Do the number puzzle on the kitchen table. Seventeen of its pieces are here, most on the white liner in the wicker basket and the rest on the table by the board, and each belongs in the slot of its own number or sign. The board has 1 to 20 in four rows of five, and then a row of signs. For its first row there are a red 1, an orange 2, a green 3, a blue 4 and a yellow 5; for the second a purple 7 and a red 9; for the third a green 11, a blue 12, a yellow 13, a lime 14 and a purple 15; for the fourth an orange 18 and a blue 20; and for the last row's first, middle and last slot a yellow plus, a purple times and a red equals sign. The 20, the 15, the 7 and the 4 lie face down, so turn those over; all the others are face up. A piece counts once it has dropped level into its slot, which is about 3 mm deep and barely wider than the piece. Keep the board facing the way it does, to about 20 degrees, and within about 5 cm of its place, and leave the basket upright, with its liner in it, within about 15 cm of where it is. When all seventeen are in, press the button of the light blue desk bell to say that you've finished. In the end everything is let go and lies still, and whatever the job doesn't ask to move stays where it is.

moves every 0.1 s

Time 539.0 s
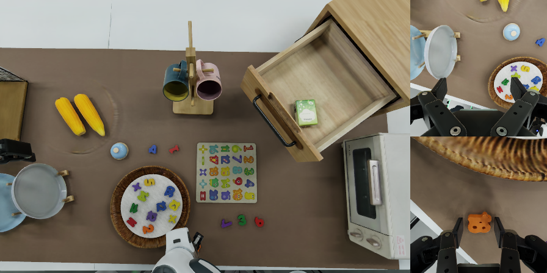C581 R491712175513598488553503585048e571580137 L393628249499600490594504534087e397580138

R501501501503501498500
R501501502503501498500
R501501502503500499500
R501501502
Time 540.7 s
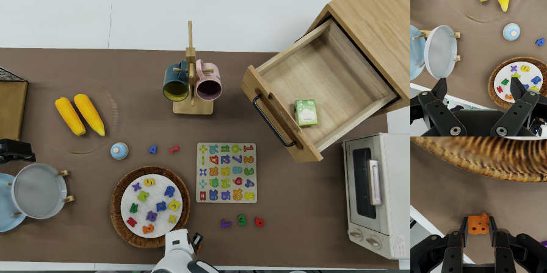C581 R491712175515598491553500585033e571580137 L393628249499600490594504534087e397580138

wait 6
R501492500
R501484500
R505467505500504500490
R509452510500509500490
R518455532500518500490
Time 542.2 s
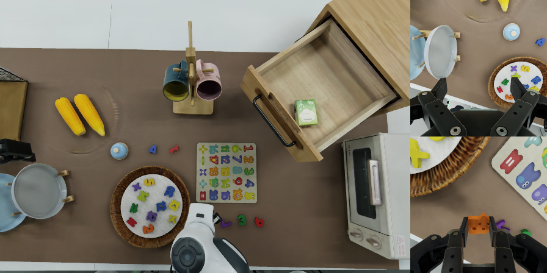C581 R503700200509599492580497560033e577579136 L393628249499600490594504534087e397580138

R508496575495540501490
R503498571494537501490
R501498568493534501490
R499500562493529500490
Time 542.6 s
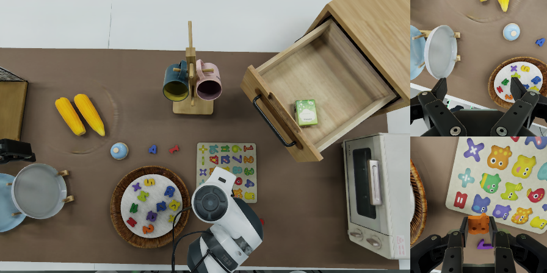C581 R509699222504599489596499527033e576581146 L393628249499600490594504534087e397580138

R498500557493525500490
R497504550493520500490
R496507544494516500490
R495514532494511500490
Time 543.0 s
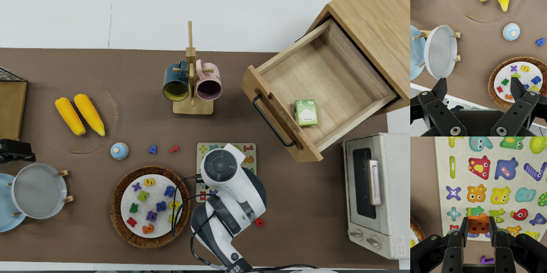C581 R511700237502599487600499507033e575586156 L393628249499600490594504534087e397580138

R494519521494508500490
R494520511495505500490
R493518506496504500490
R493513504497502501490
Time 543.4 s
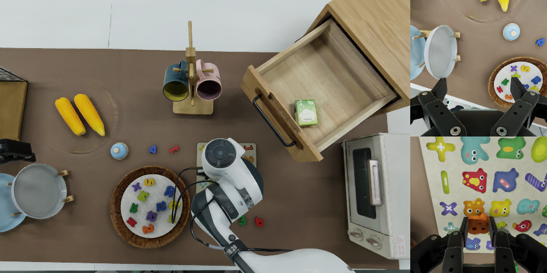C581 R512706240502599484600499503033e573589162 L393628249499600490594504534087e397580138

R493509505498502501490
R493506505
R493505505
R494504504
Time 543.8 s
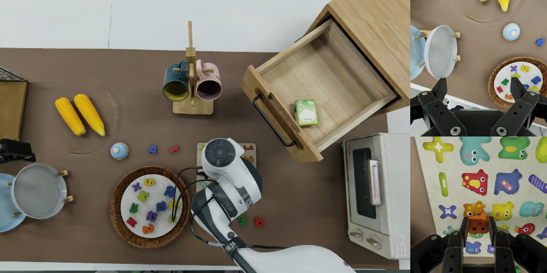C581 R511708240501599484600499502033e573589163 L393628249499600490594504534087e397580138

R494503504
R494502504
R494502504
R494501504
R494501504
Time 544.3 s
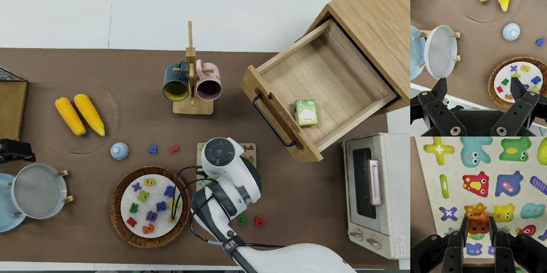C581 R511709241501599484600499502033e572590163 L393628249499600490594504534087e397580138

R495501502
R497500500
R498499498
R499498497
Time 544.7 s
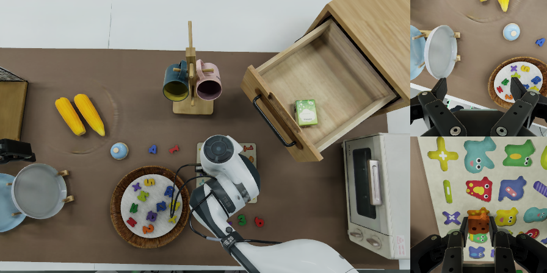C581 R510709242500599484600500501033e572591165 L393628249499600490594504534087e397580138

R500498496
R501498497
R501499497
R501499498
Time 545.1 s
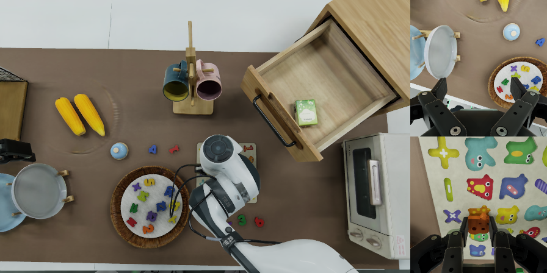C581 R509709241500599483600500501033e572591165 L393628249499600490594504534087e397580138

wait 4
R501500503
R501501506500501500490
R501502506
R500503505
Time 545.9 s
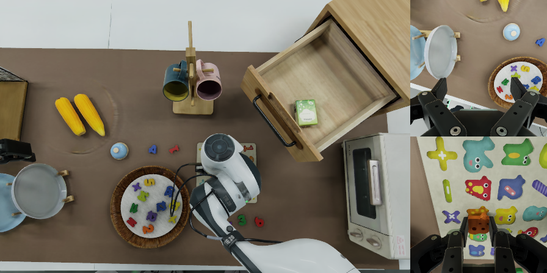C581 R510709242500599483600500500033e572591165 L393628249499600490594504534087e397580138

R499505504
R498505503
R498505503
R498505503
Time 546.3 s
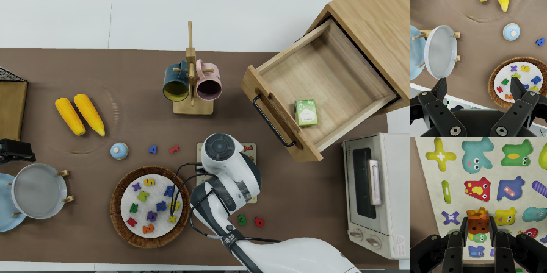C581 R510709242500598483600500500033e572591165 L393628249499600490594504534087e397580138

R498504504
R498504504
R499503503
R500502502
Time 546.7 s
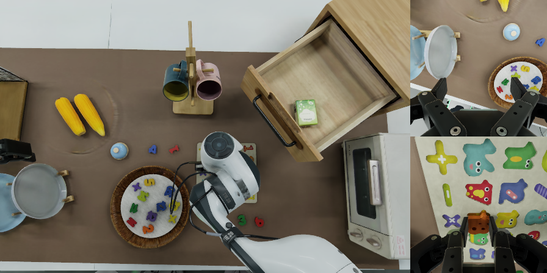C581 R510710243500598482600500500033e572592166 L393628249499600490594504534087e397580138

R500501502
hold
hold
R501500501
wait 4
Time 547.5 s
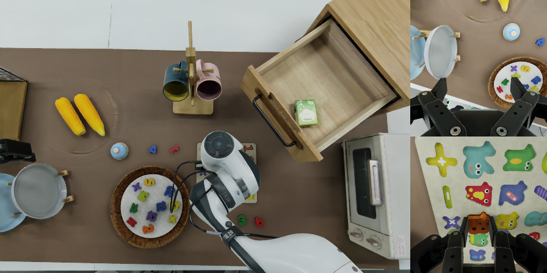C581 R510710243500598482600500500033e571592166 L393628249499600490594504534087e397580138

R500500500500500500514
R501500500500500500510
R501500501500500500510
hold
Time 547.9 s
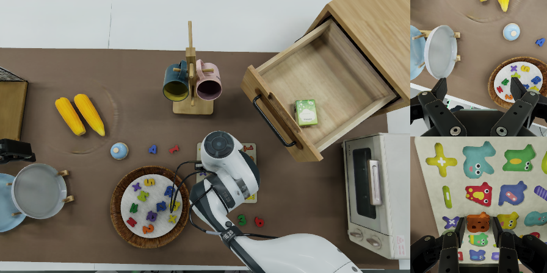C581 R510710243500598482600500500043e571592166 L393628249499600490594504534087e397580138

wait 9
R500498500
R500495500
R500492499501500500500
R501491498
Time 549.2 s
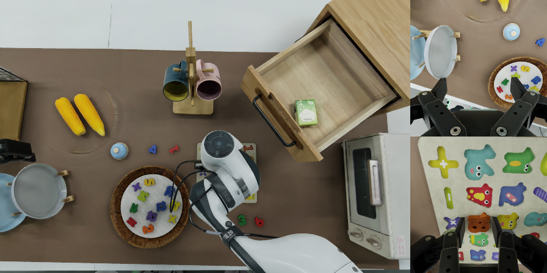C581 R509710244500599483600500500042e571592166 L393628249499600490594504534087e397580138

R501490497503500500500
R502489495505500500500
R502490495508500500500
R503493494510500500500
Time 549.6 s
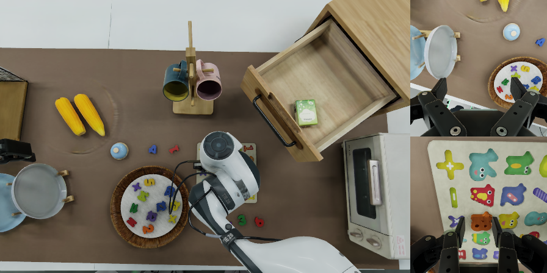C581 R508708245499599486600501500042e572591165 L393628249499600490594504534087e397580138

R505497492511500499460
R507499491511500499460
R508501491510500499460
R509501492509501499477
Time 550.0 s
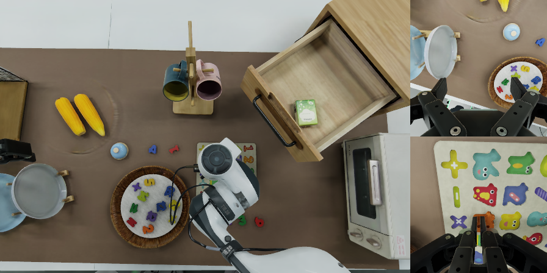C581 R508708244499600494600501501004e572589162 L393628249499600490594504534087e397580138

R509502492507501500493
R508502493506501500500
R508501494505501500500
R508501495504500499500
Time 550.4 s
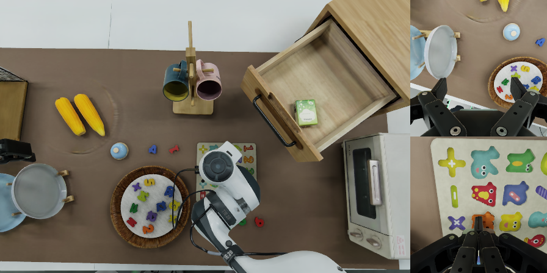C581 R508710244499600497600501500000e572589161 L393628249499600490594504534087e397580138

R507501495504500499500
R507501495503500499500
R507502495503501499500
R507503495
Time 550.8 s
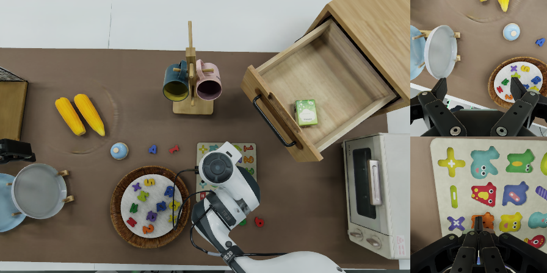C581 R508710244499600498600501500000e572588161 L393628249499600490594504534087e397580138

R507503495
R507503495
R507503495
R507503495
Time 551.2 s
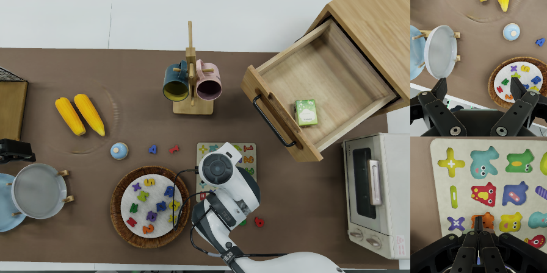C581 R508710244499600499600501500000e572588160 L393628249499600490594504534087e397580138

R507503495
R507503495
R505503495
R503503497
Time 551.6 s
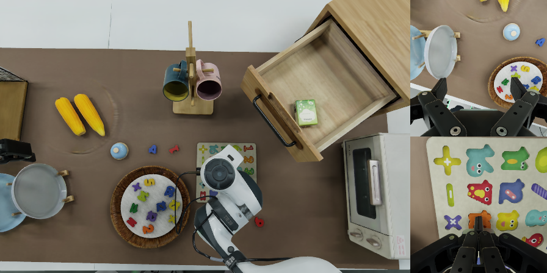C581 R510710243500600501600500500000e573587159 L393628249499600490594504534087e397580138

R502503498
R500503499
R500503499
R500503499
R500503499
R500503499
R500503499
R500503499
R500503499
R500503499
R500503499
R500495499499500500540
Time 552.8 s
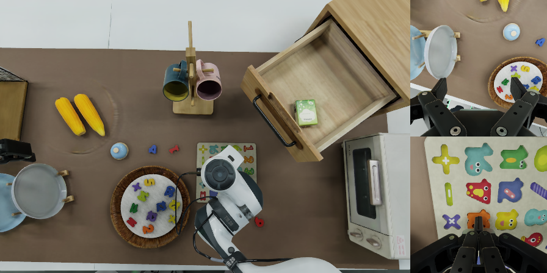C581 R510710243500600501600500500001e573587158 L393628249499600490594504534087e397580138

R500487499499500500540
R493473496498499501538
R483458494497499501525
R459451487495499503512
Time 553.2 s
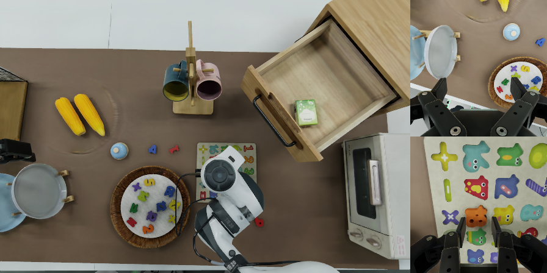C581 R510707241501600500600499500040e573586157 L393628249499600490594504534087e397580138

R436449481493500505500
R419459476491505507500
R411471474489510507500
R412484477487517507500
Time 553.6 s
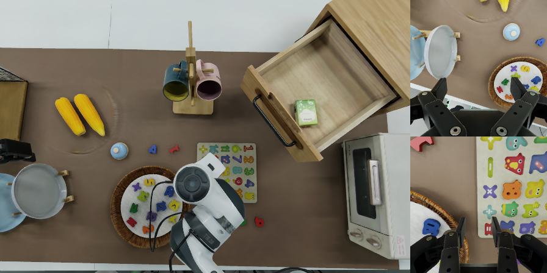C581 R491697233498600495600502494040e569587156 L393628249499600490594504534087e397580138

R414494481486523506500
R420500485486525505500
R424503487486526504500
R430503489487523503500
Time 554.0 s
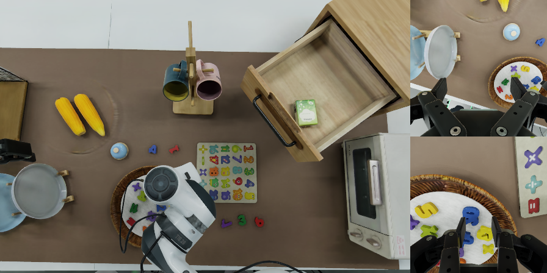C581 R472699226493599487595503470040e562593160 L393628249499600490594504534087e397580138

R435502490488521503500
R442500492490517503500
R447498493491513503500
R455496494492510503500
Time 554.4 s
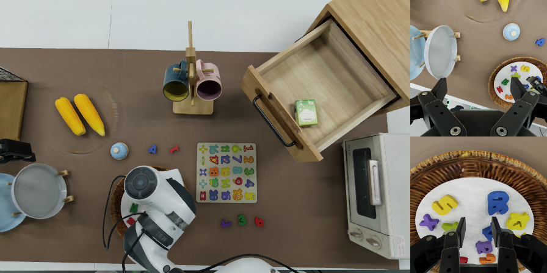C581 R459703223490598483589501454040e555599164 L393628249499600490594504534087e397580138

R460494495493507503500
R467493497494505503500
R472491499494504503500
R478490500495503503500
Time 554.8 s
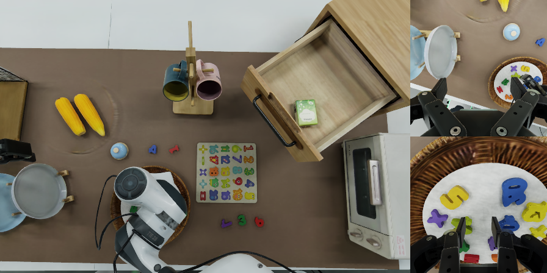C581 R453704222490598482587500450040e552602166 L393628249499600490594504534087e397580138

R482489501495502503500
R485489501495501503500
R486488501495501503500
R486488501496501503500
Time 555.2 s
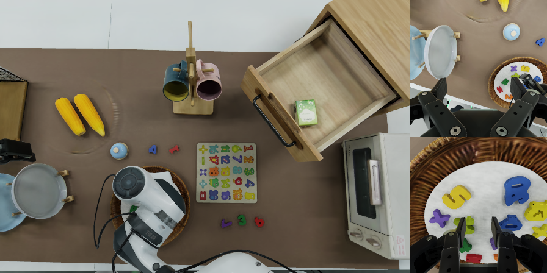C581 R452704222489598481586499449040e551603166 L393628249499600490594504534087e397580138

R486488501496501503500
R487489502497500503500
R489491503498500503500
R492493503
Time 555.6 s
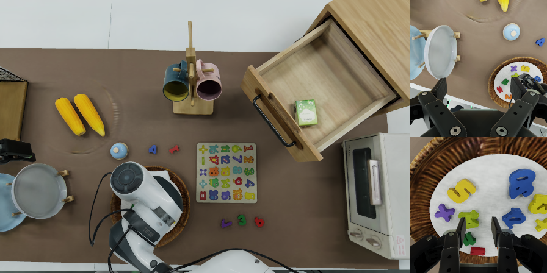C581 R449702222487597478585499448040e550605167 L393628249499600490594504534087e397580138

R496496503
R499498501
hold
hold
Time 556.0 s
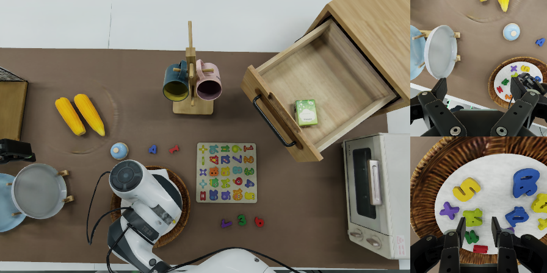C581 R448701222486597478586500448040e550605167 L393628249499600490594504534087e397580138

hold
R495500497
R490500495
R487503494
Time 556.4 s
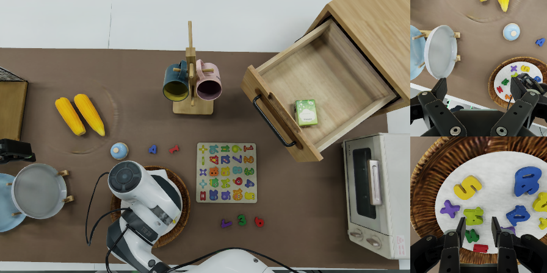C581 R447701221486597478586501449040e549605167 L393628249499600490594504534087e397580138

R487506494
R491508497
R494508500
R497507502
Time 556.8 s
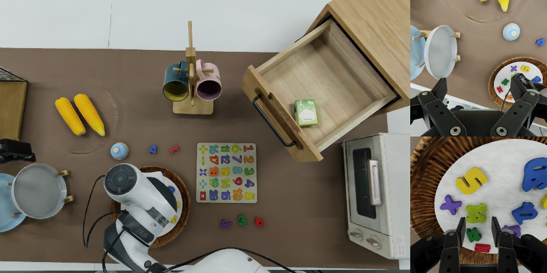C581 R445703220487596477587500450040e548607167 L393628249499600490594504534087e397580138

R497507502
R498507502
R497507503
R497507503
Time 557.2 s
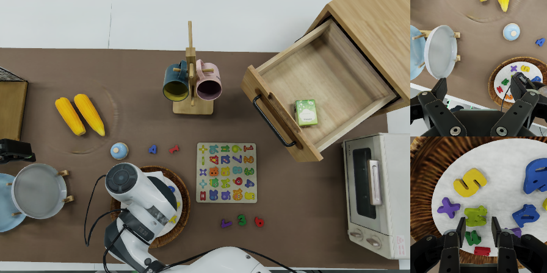C581 R445705220487596476587499450040e547608168 L393628249499600490594504534087e397580138

R497507503
R497506503
R496506504502502501500
R496505504503502501500
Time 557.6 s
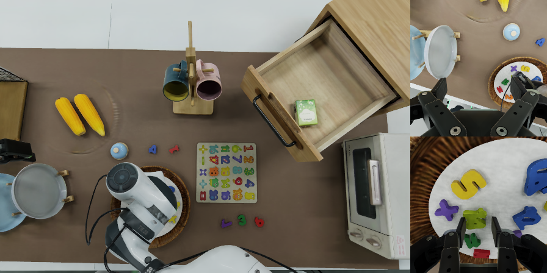C581 R445707219488596476587499450040e547608168 L393628249499600490594504534087e397580138

R496503504503502501500
R496503504502502501500
R497503504
R497502504
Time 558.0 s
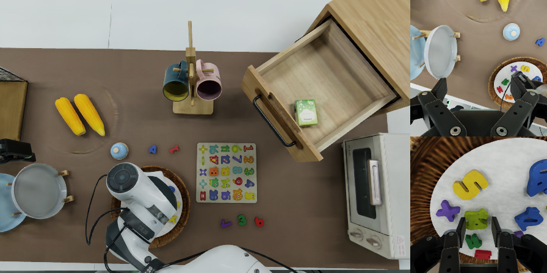C581 R445707220487596476587499450040e547609168 L393628249499600490594504534087e397580138

R498502503
R499501502
hold
hold
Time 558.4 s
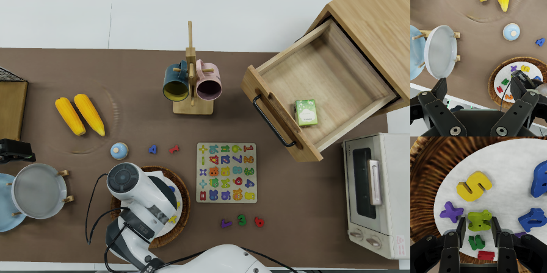C581 R444707220486596477586501449040e547609168 L393628249499600490594504534087e397580138

hold
R502501499
R502501500
R502501500
R502501500
R502500500
hold
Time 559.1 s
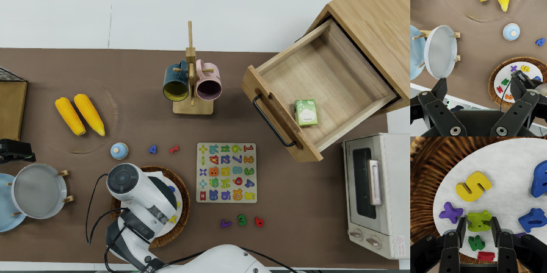C581 R444708220486596478586500449040e547609168 L393628249499600490594504534087e397580138

hold
hold
hold
R501499500501500500460
R501499500501500500460
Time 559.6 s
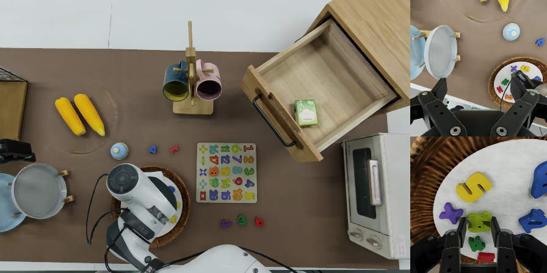C581 R444708221486597478586501449036e547609168 L393628249499600490594504534087e397580138

R501499499500500500462
R502499499500500500468
R502499499500500500468
R502499499500500500468
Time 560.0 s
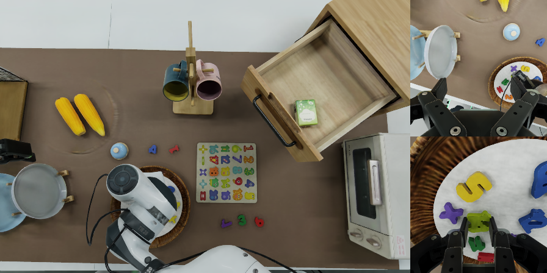C581 R444708221486597478586501449033e547609168 L393628249499600490594504534087e397580138

hold
hold
hold
hold
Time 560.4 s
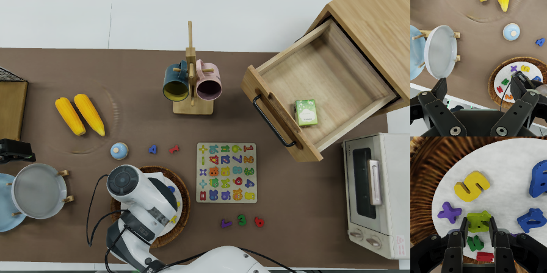C581 R444707220486597478586501449033e547608168 L393628249499600490594504534087e397580138

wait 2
R500492501
R500484500
R513472502500497500490
R526463503499495499490
R554468505499489498490
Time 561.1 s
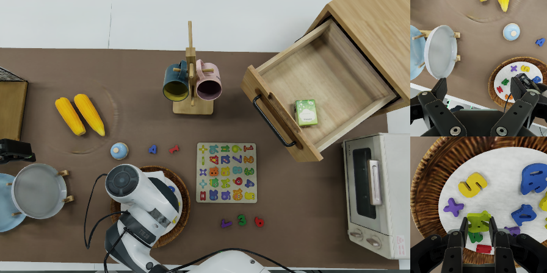C581 R447701222486597480587502450033e550604166 L393628249499600490594504534087e397580138

R575476506499485498490
R590487506498481499490
R596494504498478499490
R595498501497476499490
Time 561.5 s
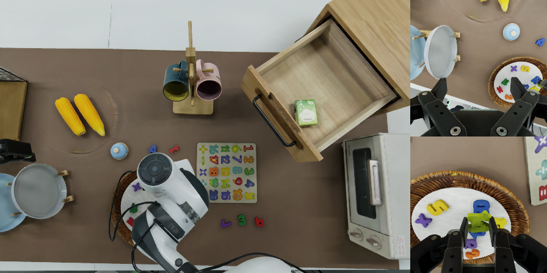C581 R472697227491597479594501466033e561595163 L393628249499600490594504534087e397580138

R591498498497476500490
R583500497497477500490
R578500498498479501490
R569503498498481501490
